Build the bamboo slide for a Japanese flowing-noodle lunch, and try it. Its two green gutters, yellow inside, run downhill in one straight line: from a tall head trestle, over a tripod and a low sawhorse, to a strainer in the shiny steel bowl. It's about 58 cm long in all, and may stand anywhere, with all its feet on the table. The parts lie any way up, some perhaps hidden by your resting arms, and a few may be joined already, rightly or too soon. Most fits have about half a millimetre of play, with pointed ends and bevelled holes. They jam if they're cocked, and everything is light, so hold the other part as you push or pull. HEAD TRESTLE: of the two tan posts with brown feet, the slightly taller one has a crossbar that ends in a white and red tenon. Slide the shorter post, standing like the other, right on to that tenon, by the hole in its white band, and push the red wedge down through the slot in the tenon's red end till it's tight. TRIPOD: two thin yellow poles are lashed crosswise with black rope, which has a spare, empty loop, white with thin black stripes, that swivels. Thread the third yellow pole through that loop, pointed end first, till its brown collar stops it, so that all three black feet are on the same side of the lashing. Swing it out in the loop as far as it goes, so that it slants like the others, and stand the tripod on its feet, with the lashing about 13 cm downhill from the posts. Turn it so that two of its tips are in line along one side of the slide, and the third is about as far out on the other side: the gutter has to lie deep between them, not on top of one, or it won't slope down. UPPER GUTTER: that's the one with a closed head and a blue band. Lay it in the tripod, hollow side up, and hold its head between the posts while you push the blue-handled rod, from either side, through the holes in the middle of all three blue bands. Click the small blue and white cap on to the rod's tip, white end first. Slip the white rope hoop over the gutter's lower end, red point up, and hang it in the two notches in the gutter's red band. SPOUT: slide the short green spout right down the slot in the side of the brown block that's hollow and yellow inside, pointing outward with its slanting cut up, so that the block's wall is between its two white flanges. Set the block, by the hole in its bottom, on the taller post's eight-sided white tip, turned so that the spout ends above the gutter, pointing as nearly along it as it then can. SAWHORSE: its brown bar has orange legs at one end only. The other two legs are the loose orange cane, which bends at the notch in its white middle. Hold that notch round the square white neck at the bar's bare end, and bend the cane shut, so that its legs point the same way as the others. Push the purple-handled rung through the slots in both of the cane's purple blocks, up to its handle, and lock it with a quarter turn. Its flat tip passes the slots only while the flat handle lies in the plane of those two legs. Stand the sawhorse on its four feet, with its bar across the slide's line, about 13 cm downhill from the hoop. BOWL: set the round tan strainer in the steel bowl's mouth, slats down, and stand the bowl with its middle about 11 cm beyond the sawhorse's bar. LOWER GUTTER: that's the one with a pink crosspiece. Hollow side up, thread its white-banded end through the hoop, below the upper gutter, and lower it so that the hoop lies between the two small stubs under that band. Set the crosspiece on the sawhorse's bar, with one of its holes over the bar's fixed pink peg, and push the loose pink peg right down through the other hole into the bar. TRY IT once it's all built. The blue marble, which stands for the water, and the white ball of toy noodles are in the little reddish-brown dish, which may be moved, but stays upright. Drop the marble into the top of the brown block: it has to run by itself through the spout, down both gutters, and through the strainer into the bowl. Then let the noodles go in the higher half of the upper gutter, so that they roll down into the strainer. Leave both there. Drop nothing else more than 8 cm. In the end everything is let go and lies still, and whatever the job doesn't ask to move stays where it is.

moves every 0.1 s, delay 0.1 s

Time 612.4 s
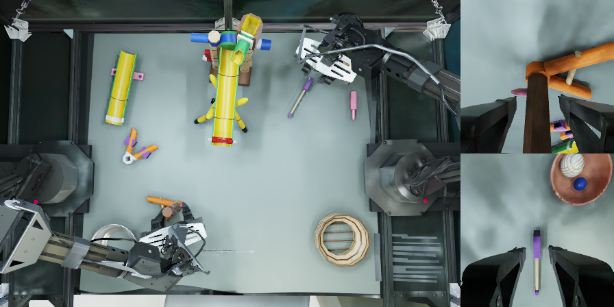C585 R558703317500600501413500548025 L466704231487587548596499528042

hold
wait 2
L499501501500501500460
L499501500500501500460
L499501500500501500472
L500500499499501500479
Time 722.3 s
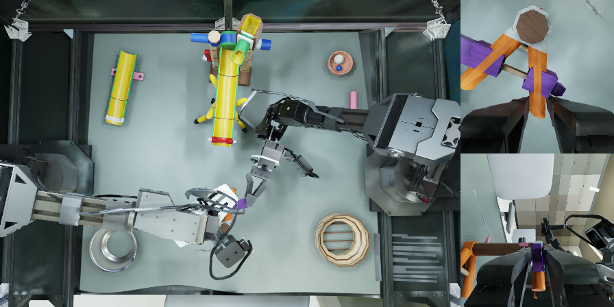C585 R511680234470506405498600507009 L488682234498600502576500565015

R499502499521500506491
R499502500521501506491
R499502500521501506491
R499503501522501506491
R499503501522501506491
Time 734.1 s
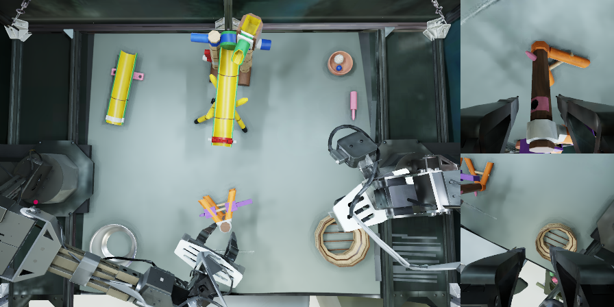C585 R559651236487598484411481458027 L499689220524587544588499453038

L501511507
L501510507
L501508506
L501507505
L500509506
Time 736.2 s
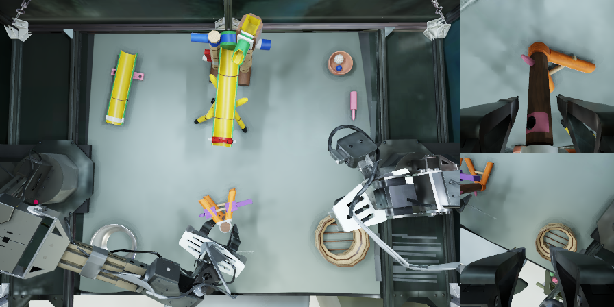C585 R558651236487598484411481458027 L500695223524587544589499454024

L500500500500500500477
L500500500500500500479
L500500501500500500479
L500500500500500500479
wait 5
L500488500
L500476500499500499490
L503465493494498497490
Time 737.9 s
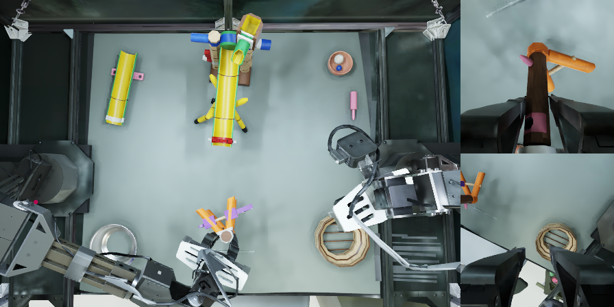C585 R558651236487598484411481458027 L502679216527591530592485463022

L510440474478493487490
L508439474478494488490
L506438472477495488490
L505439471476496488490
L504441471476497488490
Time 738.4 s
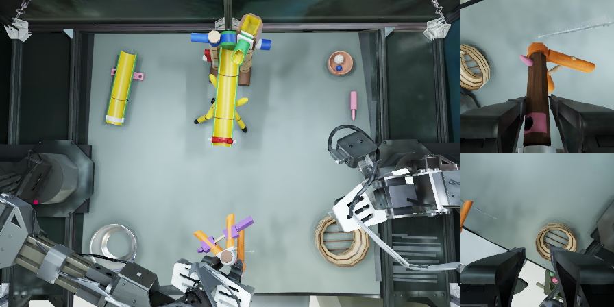C585 R558651236487598484411481458027 L505661205538592506591464480022

L504444471476498488490
L503448469476499488490
L503452468475500489490
L504459468475500489490
L505465468475500490490
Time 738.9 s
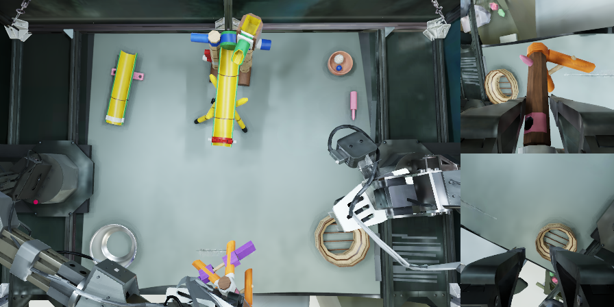C585 R558651236487598484411481458027 L506646192549584477586449496022

L505476470476499491490
L505486471476498492490
L507494476476496492490
L508499480476495492490
L509505488477492492490
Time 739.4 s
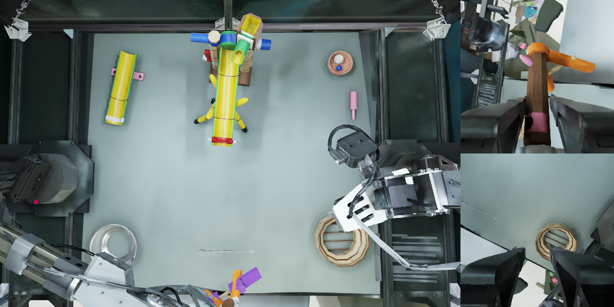C585 R558651236487598484411481458027 L510646180558568454580443517022

L511509495478489492490
L510514505480486492490
L509517513482484492490
L507518522486483493490
L506517528489482494490
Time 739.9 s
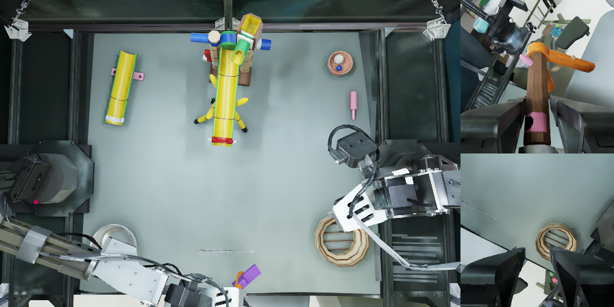C585 R558651236487598484411481458027 L514658182572551452569445547022

L504509523492486494490
L501508525494486495490
L499511529495485495490
L498512530496485495490
L497511534497484495490
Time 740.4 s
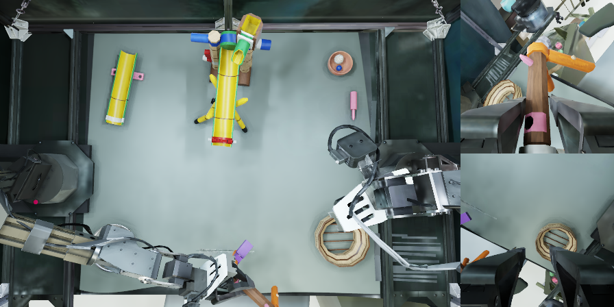C585 R558651236487598484411481458027 L514669194583544466555446564022

L495511535499485495490
L493512537500485496490
L496504525500490496490
L494503526501490496490
L491505530502488496490
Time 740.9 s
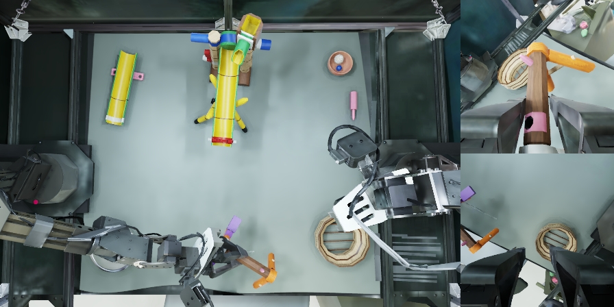C585 R558651236487598484411481458027 L511677207589542482541444572022

L489509535502486496490
L492503524501491496490
L490503524502491497490
L487505530503489497490
L485506536504487497490
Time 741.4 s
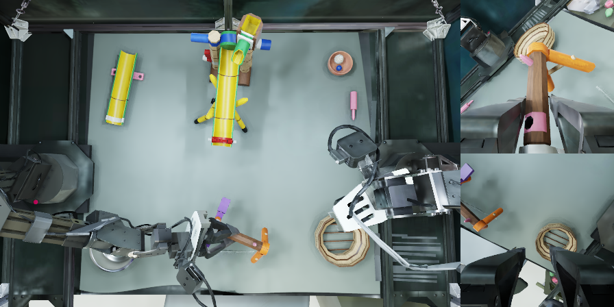C585 R558651236487598484411481458027 L506683220591541499527441576022

L489502525503491497490
L488501526504491497490
L485502529505490497490
L483503531506490497490
L486502525505492498490
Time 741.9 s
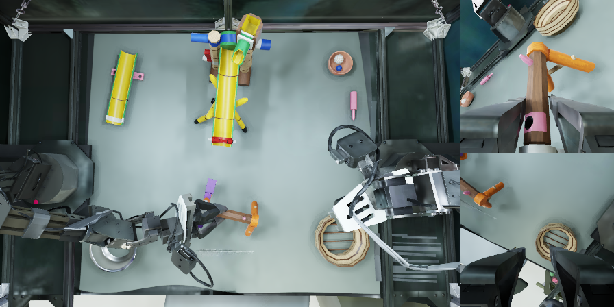C585 R558651236487598484411481458027 L499687232591538516515435575022

L489501520504493498490
L490503518504494498490
L491502515504495498490
L492504513503496499490
L494505510502497499490
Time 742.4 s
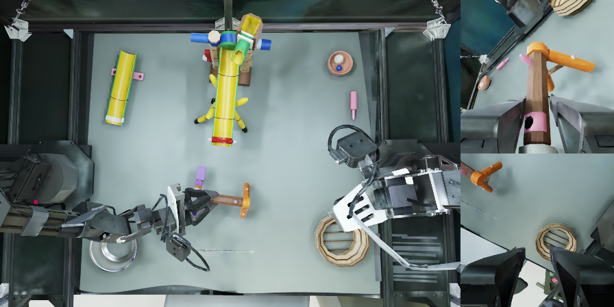C585 R558651236487598484411481458027 L495688239590535525507431572022

L496507506
L498509504
L499509502
L499509501
L499508502
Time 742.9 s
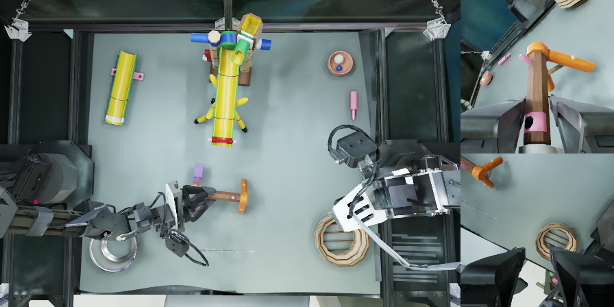C585 R558651236487598484411481458027 L494691240590535526506431572022

L499505502
L499503502
L500501502
hold
L499501501
L499501501
hold
L499504501
L499507501501499501490
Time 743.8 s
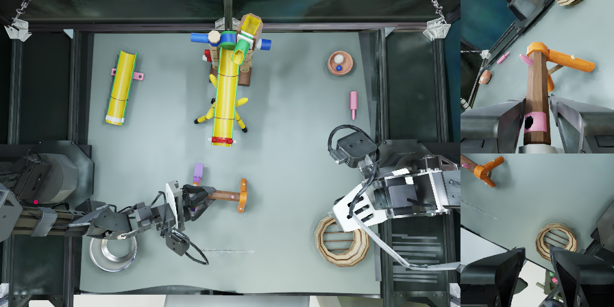C585 R558651236487598484411481458027 L494692241590535527506430572022

L499507501
L499506500
L500506500
L500506499
L500505499
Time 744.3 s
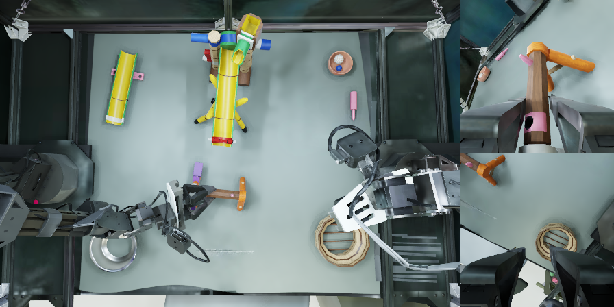C585 R558651236487598484411481458027 L494695241589536528506430571022

L500503499
L499503499
L499503499
L499503499
L499503500
L499503500
L499503500
L499503499
L499503499
L499503499
L499503500
L499503500
L499503500
L499503499499499501517
L499503499499499501517
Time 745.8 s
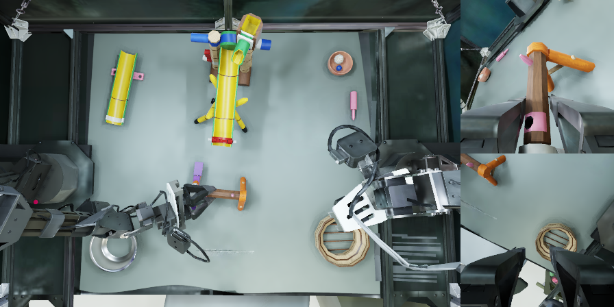C585 R558651236487598484411481458027 L494695241589535528505430571023

L499502499500500501515
L500501498
L501500498
L501500498
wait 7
L491496496
L481492493
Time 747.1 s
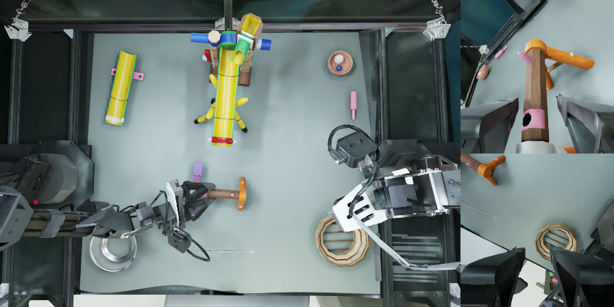C585 R558651236487598484411481458027 L493696241589536528506430571038

L475489490499500499500
L474488491497500499500
L482491490492501500500
L489494488488503500500
L496497484483504501496
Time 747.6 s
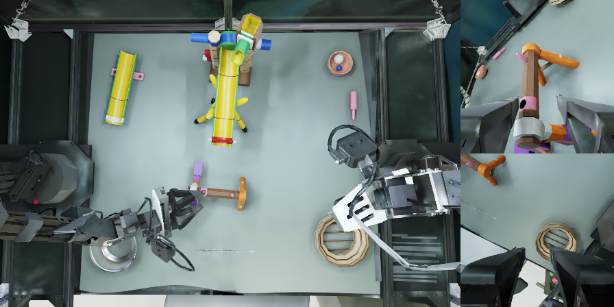C585 R558651236487598484411481458027 L485693235590538523507436576038

L499499481481505502500
L500498480479505504500
L499498481479505504500
L499496482479504505500
L498495482480505506500
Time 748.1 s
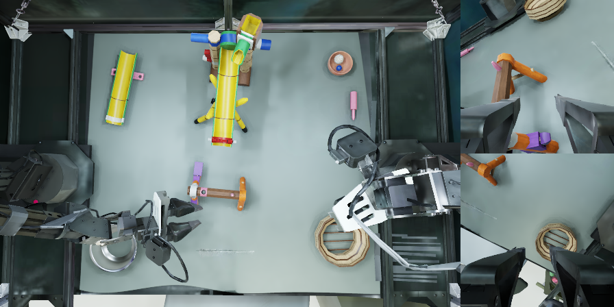C585 R558651236487598484411481458027 L485693225588547503517463591035

L496493482480504507500
L495492482480504507500
L492492484481503509500
L490492486483502510500
L487493490484500512500
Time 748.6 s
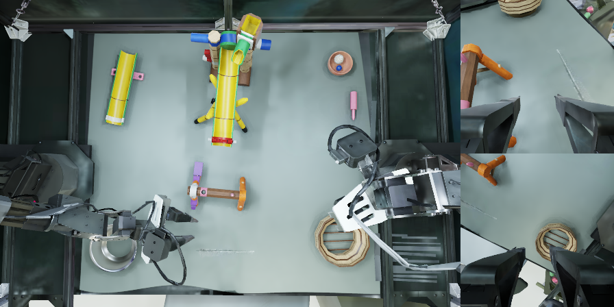C585 R558651236487598484411481458027 L480692218580557483525494597035

L485493492484500514500
L482495497486498515500
L481496501488497516500
L478497505490495517500
L477498508491493518500
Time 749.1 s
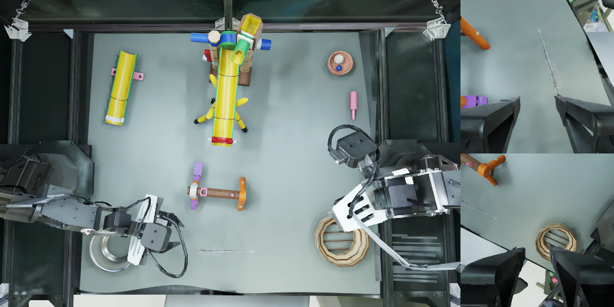C585 R558651236487598484411481458027 L471692215565570471519522596035

L475500511494493517500
L474501513495493517500
L472501513495491518500
L470503514495490519500
L468503512495491519500
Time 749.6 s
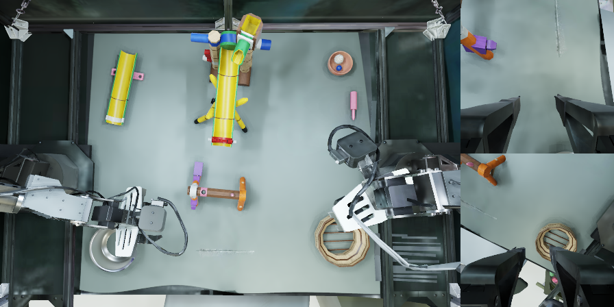C585 R558651236487598484411481458027 L458694220546584471499533594035

L467504511495491519500
L465504509495490519500
L463504508495490520500
L461503506494491520500
L460502505494491521500
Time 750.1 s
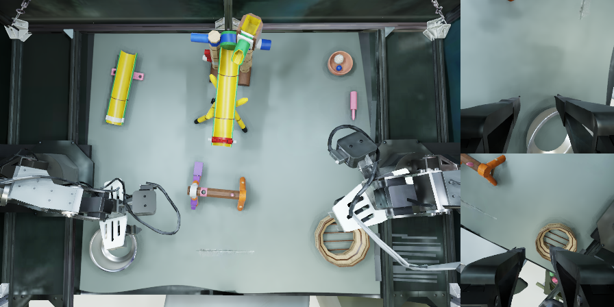C585 R558651236487598484411481458027 L443695223525592469478537590035

L458500502493491521500
L460499500493492520500
L471499499495495514500
L476499499496495513500
L478500498496496512500
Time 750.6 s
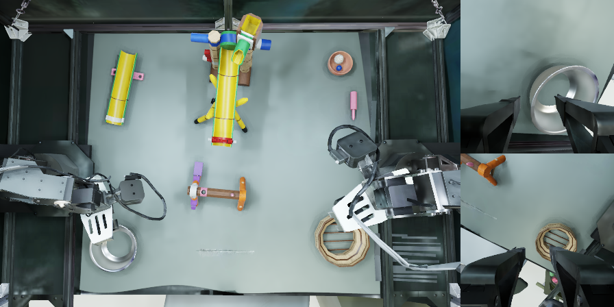C585 R558651236487598484411481458027 L429694223506593463461537584035

L479500498496496511500
L482500498497496509500
L486503497498497507500
L490507497498498505500
L492508496498498504500
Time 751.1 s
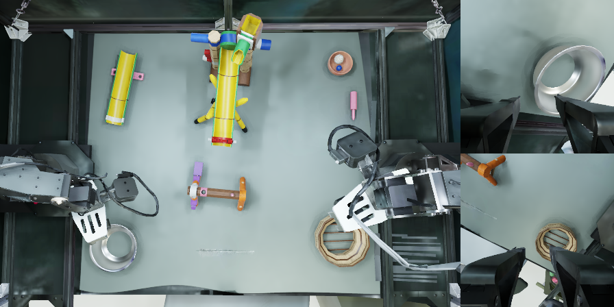C585 R558651236487598484411481458027 L423694222499592460454535582035

L493509495499498504500
L494509495499499504500
L493509495499499504500
L494506497499499503500
L495504498499499503500
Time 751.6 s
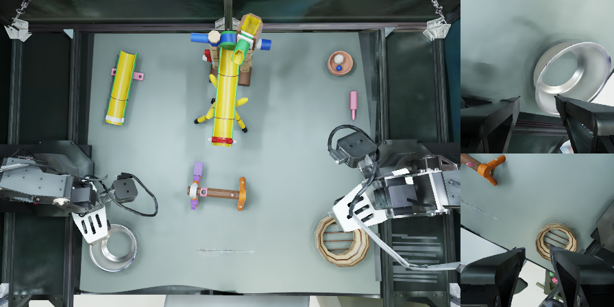C585 R558651236487598484411481458027 L422696221498591459452535581035

L496503499500500503500
L496503499
L496503499
L496502499
L496502499
L496502499
L497503499
L497502499
L497502499
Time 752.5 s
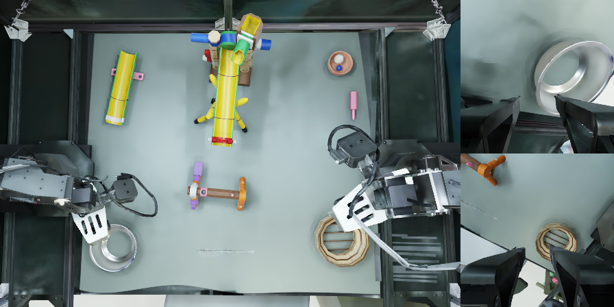C585 R558651236487598484411481458027 L422697221497591459452535581035

L497502499
L498502499
L497502500
L497501499
L497501499
L497502500
L498501500
L497502500
L498502499
L498501499
L497502500
L497502500
L498501500
L497502499
L498501499
L498501500
L497508496
L497514493
L497516493
L496515494
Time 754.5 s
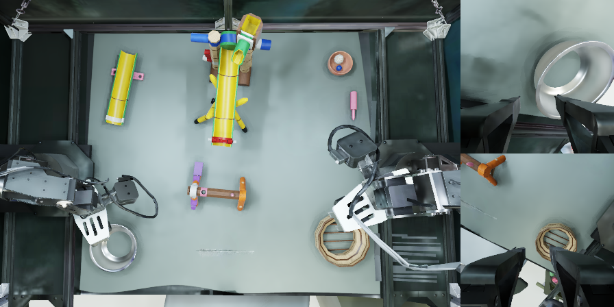C585 R558651236487598484411481458027 L421700219496591459452534581035

L497513495
L497511495
L497509496
L496509496
L496510496
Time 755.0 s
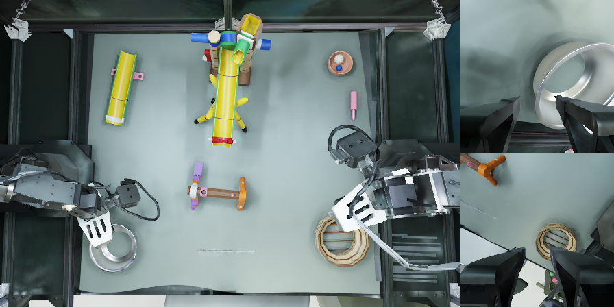C585 R558651236487598484411481458027 L421704217496591459451534580035

L496509496
L497506498
L497503499
L497502500
L497503500
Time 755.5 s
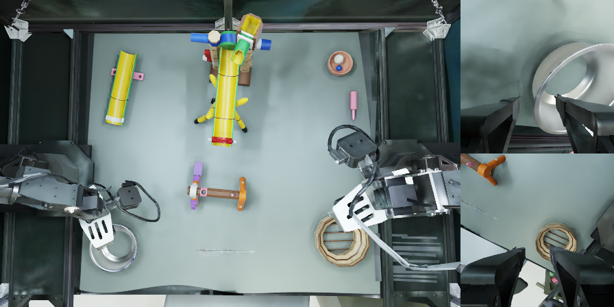C585 R558651236487598484411481458027 L421705217496591459451534580035

L497503500
L497502500
L496502500
L497501500
L496502500
L497502500
L496502500
L497501500
L497501500
L497501500
L498501500
L497502500
L497501500
L498501500
L498501500
L498501500
L498501500
L498501500
L498501500
L498501500
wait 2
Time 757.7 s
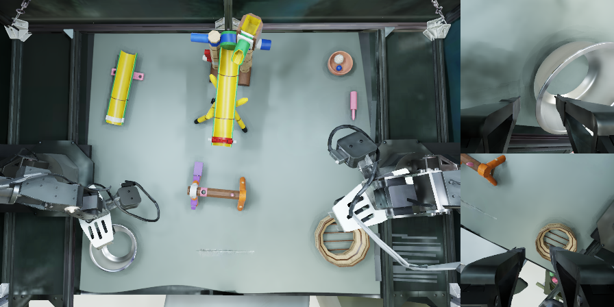C585 R558651236487598484411481458027 L420706217495591459451534580035

hold
hold
L500500500499500500466
L500500500499500500466
L500500500500499500480
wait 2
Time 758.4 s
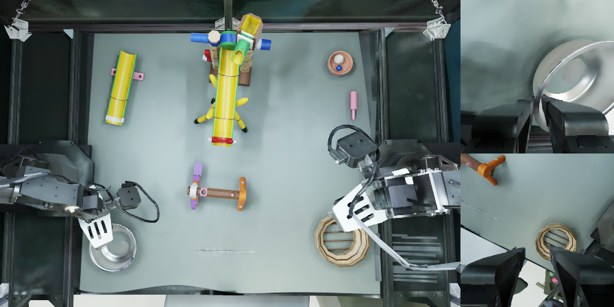C585 R558651236487598484411481458027 L420706216495591458452535580005

hold
hold
hold
hold
hold
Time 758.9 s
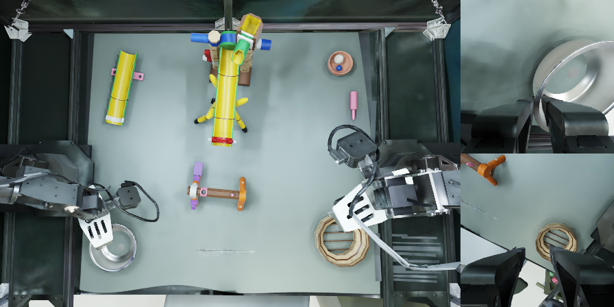C585 R558651236487598484411481458027 L420706216495591458451534580005

L502489500
L504478500
L520476499499495499496
L536478498499490498496
L531486499499491498496
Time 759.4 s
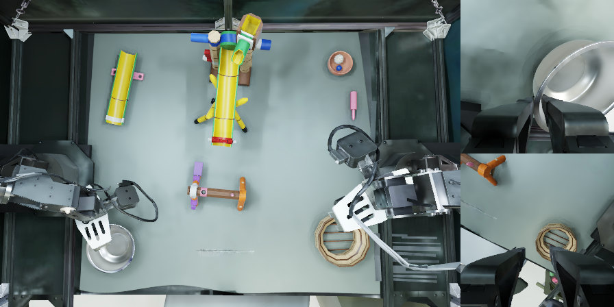C585 R558651236487598484411481458027 L423700217496591458447533578005

L534491499499491499496
L540494499499489499496
L548494500500486498496
L535494499500490498496
L536495499499490498496
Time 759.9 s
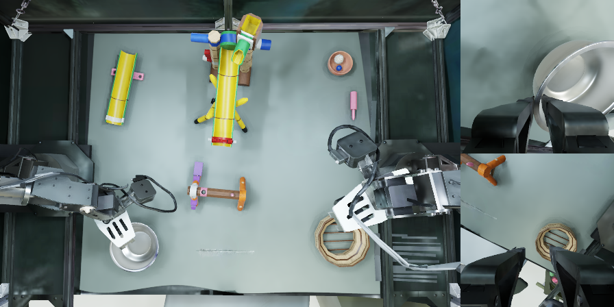C585 R558651236487598484411481458027 L437699217502591459435532569005

L541495499499489498496
L550494500499486497496
L537494499499490497496
L537493500499490497496
L542493499499488498496
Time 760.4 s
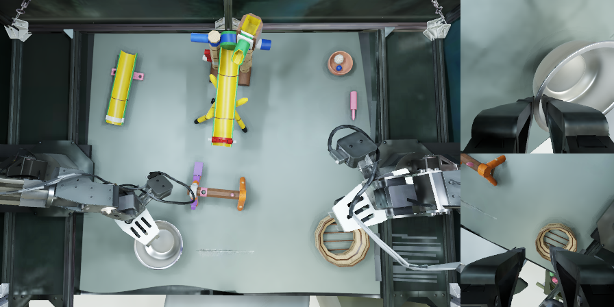C585 R558651236487598484411481458027 L450699217508591460425532558005

L549493500499486497496
L536493500500491497496
L536493501500491497496
L541493501500489497496
L544492501499488497496
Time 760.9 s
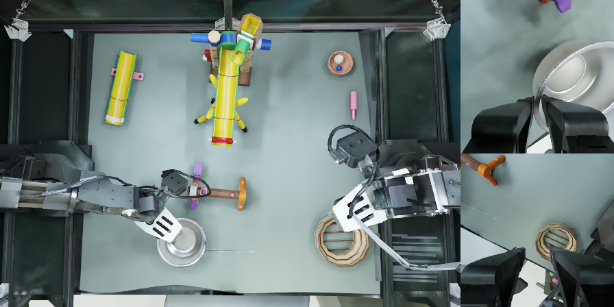C585 R558651236487598484411481458027 L464699217515591462416532545005

L537492501499491497496
L532494501500493497496
L528495501500493497496
L525496501500494497496
L522495500499495496496
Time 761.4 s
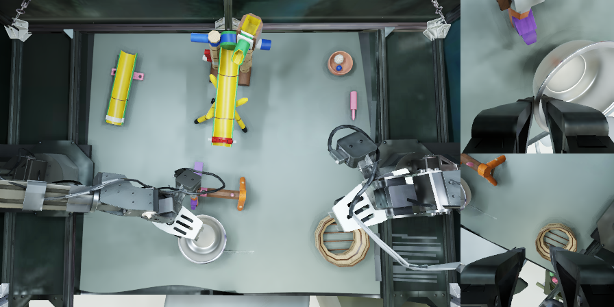C585 R558651236487598484411481458027 L475700217519592464411532534005

L518494500499497496496
L514496500499498497496
L512498500499498497496
L510499500499499497496
L510500501500499497496
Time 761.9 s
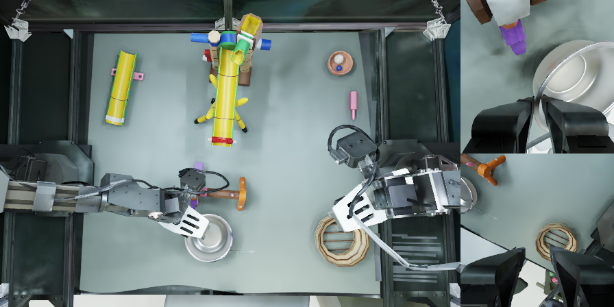C585 R558651236487598484411481458027 L477702217520591465411532532005

L508499500
L508497501
L506496500
L506495500
L505494500
